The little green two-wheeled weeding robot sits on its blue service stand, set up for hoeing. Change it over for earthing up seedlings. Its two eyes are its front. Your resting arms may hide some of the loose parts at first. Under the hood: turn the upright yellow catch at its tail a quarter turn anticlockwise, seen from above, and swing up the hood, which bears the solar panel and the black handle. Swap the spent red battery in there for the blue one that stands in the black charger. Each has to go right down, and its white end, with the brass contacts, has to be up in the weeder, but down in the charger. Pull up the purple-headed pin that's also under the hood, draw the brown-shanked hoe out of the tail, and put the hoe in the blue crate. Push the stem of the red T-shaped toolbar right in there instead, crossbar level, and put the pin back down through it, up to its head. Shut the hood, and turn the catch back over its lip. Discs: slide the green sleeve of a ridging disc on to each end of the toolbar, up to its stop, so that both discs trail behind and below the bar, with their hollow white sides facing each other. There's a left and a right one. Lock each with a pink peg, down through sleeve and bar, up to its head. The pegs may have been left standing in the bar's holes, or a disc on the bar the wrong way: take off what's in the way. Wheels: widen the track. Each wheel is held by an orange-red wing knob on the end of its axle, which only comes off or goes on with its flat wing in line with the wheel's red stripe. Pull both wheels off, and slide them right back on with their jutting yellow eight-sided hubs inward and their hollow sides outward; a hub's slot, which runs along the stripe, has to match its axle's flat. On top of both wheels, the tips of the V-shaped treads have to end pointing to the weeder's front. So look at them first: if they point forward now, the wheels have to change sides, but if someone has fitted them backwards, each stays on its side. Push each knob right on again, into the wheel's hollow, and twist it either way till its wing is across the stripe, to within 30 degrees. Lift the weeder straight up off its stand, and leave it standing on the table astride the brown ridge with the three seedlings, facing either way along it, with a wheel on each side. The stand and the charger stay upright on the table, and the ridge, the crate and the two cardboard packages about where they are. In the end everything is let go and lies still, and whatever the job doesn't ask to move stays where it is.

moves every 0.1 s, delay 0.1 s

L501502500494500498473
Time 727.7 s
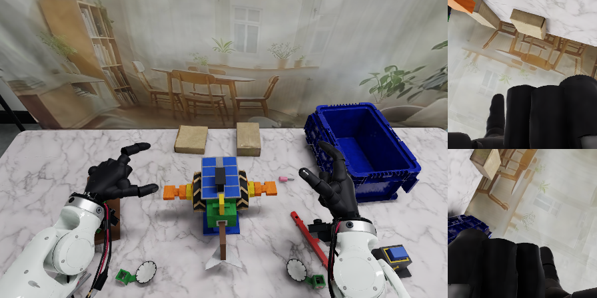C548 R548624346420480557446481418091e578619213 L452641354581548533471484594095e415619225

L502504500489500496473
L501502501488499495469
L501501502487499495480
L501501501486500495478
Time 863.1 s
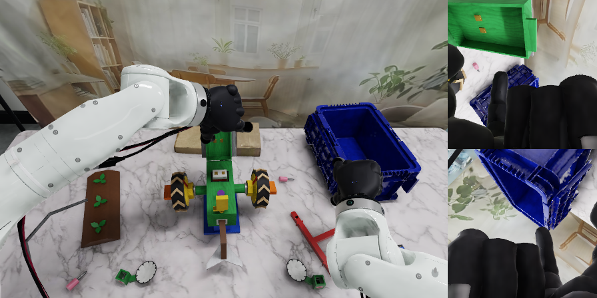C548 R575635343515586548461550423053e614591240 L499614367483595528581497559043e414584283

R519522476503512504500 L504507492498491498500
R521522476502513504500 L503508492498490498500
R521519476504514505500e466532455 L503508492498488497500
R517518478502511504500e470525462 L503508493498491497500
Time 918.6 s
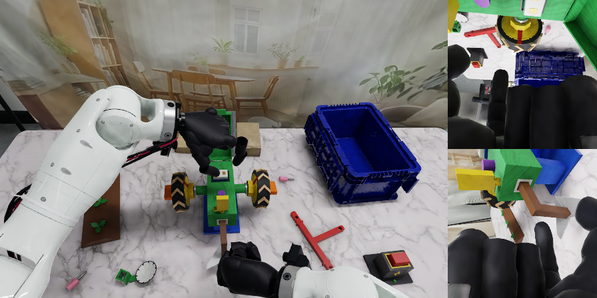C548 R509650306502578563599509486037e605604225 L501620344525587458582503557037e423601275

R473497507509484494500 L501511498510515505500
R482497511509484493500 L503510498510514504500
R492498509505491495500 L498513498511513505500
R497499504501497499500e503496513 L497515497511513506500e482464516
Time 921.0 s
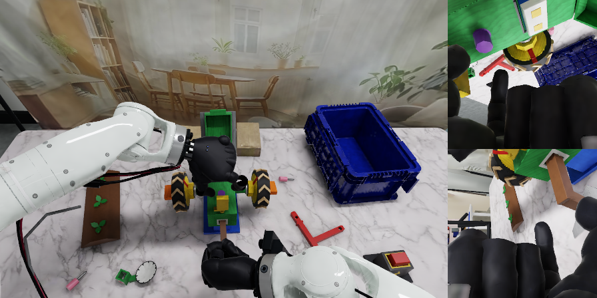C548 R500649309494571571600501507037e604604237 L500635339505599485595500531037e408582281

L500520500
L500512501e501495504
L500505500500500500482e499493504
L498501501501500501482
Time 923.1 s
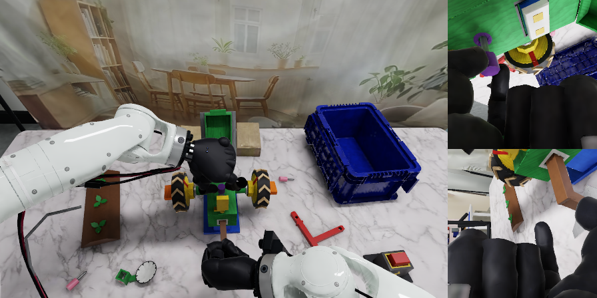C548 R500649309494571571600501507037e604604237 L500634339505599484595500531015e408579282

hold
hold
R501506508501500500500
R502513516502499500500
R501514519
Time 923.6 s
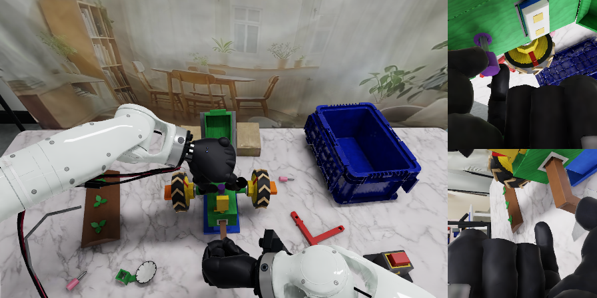C548 R501651312494569572600502507037e603604238 L500634339505599484595500531015e408579282

R500512518
R499506511500500500480
R500502503500500499480
R499500499500500500493
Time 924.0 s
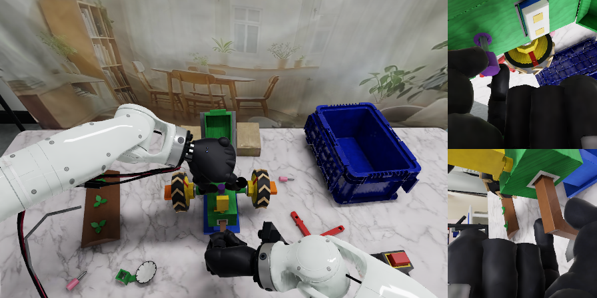C548 R501654317494569572600501507015e601606241 L500634339505599484595500531015e408578282

hold
hold
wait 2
R499500500500500500492
R499500500500500500492
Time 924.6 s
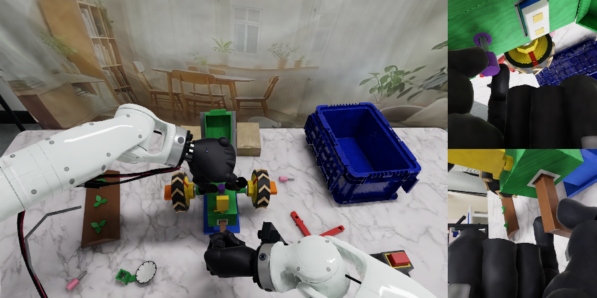C548 R501654316494569572600501507012e601606241 L500634339505599484595500531015e408578282

hold
hold
hold
R501500492
R501500484
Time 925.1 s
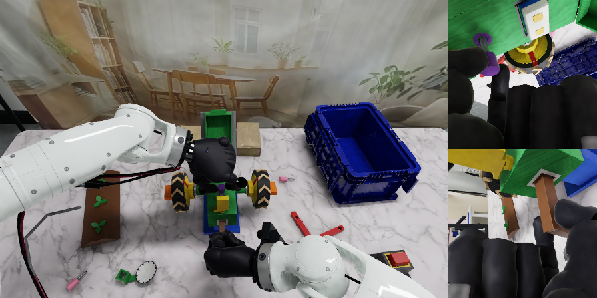C548 R501654316494569572600501507012e602605240 L500634339505599484595500531015e408578282

R501500479
R501500478e511491494
R501500479e511490496
R501500482
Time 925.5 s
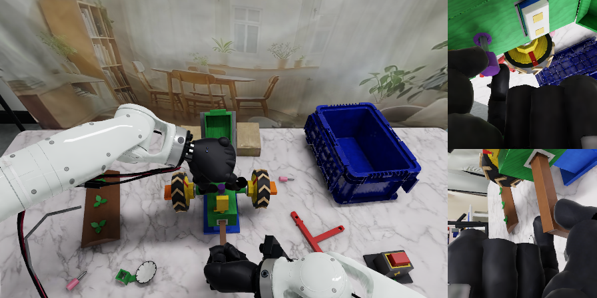C548 R502654308494569572600501507012e605604237 L500634339505599484595500531015e408578282

R500499486
R500500492
R500500493
R501500492
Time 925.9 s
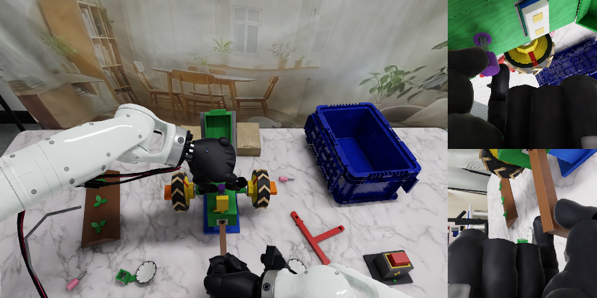C548 R502654304494569572600501507012e607602236 L500634339505599484595500531015e408578282

R501500491
R501500492
R501500492
R501500493e504495503
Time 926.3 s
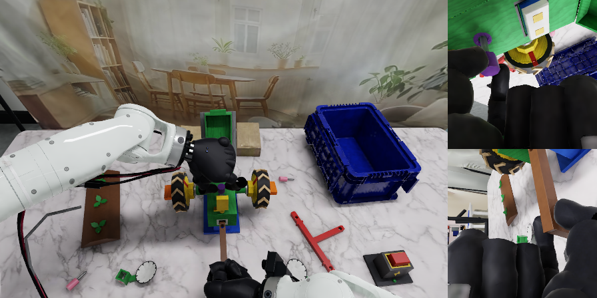C548 R502654301494569572600501507012e608601235 L500634339505599484595500531015e408578282

R500500496e503496504
hold
hold
hold
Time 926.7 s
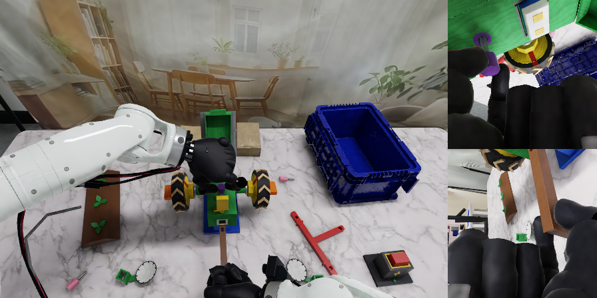C548 R502654300494570572600501507012e609600234 L500634339505599484595500531015e408578282

R505499490501504500500
R510499479502508500500
R511501468501509501500
R511501467501510501500
R516499468501513502500
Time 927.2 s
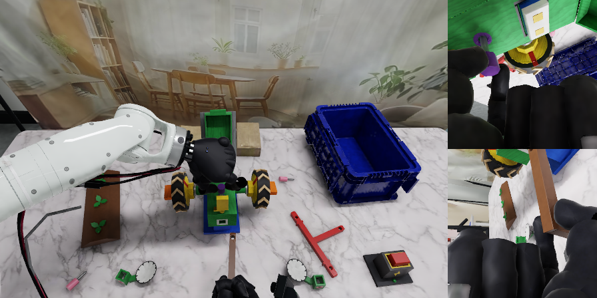C548 R507653291504566575600501493012e612596228 L500634339505599484595500531015e408578282

R520496468500516503500
R513499478499509502500e508488493
R515495491499509503500e508487500
R524488504501514504500
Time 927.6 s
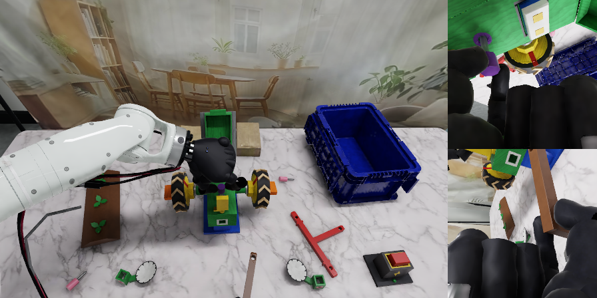C548 R514651284515566574597506475012e615591222 L500634339505599484595500531015e408578282

R527485509500514505500
R526485515500513506500
R520488515501510504500
R519488516500509504500
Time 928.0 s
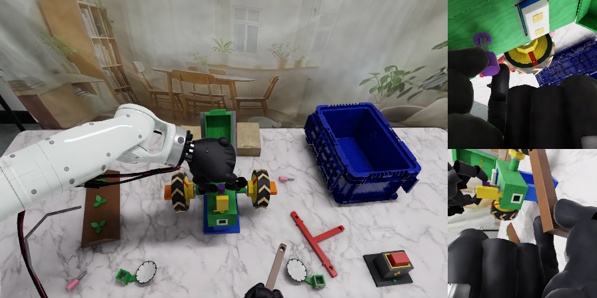C548 R524646289524567570590513458012e619586222 L500634339505599484595500531015e408578282

R522486521500510505500
R523484524501510505500
R521485524501510505500
R522484526501510505500
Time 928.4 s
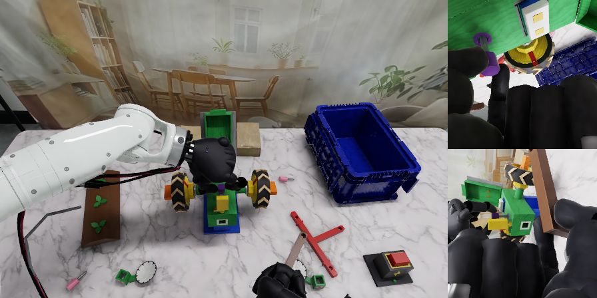C548 R533641297528570565581519445012e621581223 L500634339505599484595500531015e408578282

R522483527501510505500
R514488518501506503500
R514487518501506503500
R519486522500509504500
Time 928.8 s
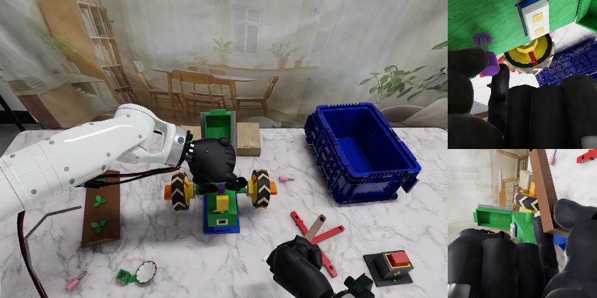C548 R540637305531573561573523436012e622578225 L500634339505599484595500531015e408578282

R523482527501510505500
R514488517501506503500
R514487518501506503500
R518486522500509505500
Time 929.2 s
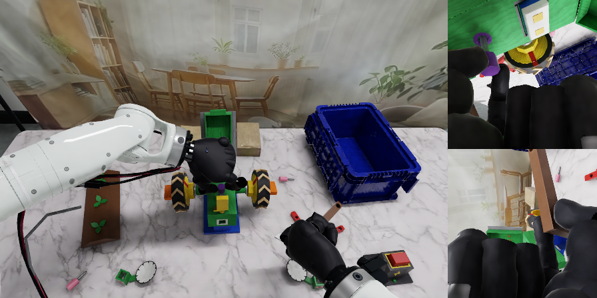C548 R546632313533576556564526427012e623575227 L500634339505599484595500531015e408578282

R523481528502510505500
R515488519502506502500
R516488519501506502500
R519487522500509505500
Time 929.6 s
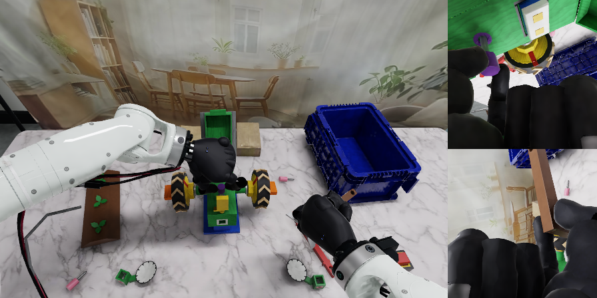C548 R553627321535578552553530421012e624574228 L500634339505599484595500531015e408578282

R524482528501511505500
R515488518501506502500
R515487519502506502500
R519487522500509505500
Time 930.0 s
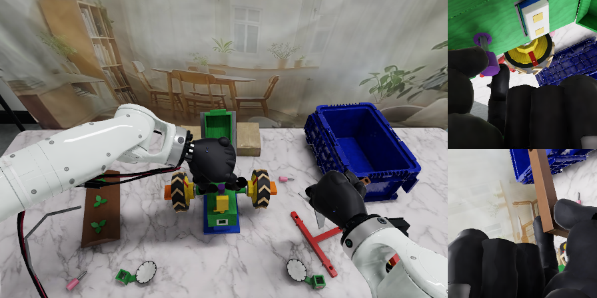C548 R560623329536580548542532415012e624574230 L500634339505599484595500531015e408578282

R524482528501511505500
R515486519501506503500
R515487518501506503500
R519486522500509504500
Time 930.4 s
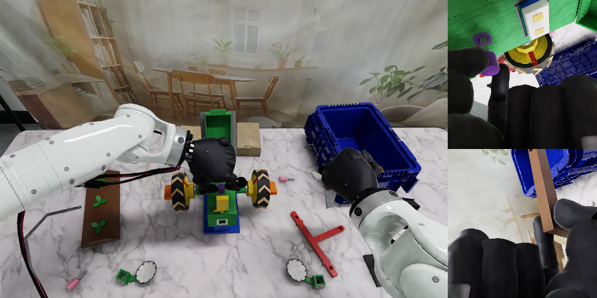C548 R567618337536582544530534411012e623576232 L500634339505599484595500531015e408578282

R524482527501511505500
R515487519502506503500
R516488519501507503500
R519487522500509505500
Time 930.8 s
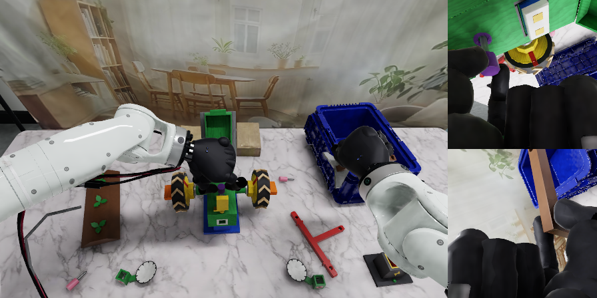C548 R574614345537585539518535408012e621579235 L500634339505599484595500531015e408578282

R524481528501511506500
R516487518501507503500
R516489518501507504500
R520489522500510506500
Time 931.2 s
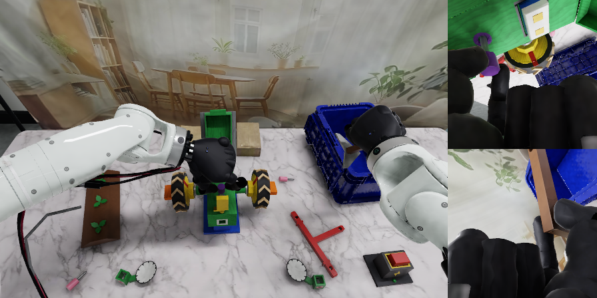C548 R581609353535587535504536407012e618584239 L500634339505599484595500531015e408578282

R521487523500510505500
R521488524500511507500
R523490526500513509500
R517492519501510506500
